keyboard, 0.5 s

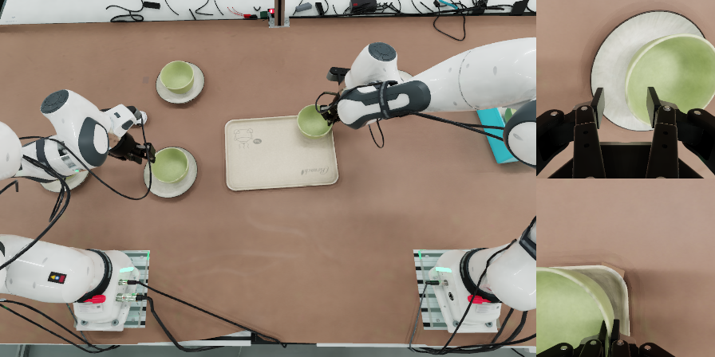R 192 982 535, -19 98 1, 98 19 -1, 6. L -410 934 382, 19 98 0, 98 -19 -1, 45. Camera 1038, -2 95 32, 100 2 0

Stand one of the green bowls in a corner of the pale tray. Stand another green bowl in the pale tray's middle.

R> x2
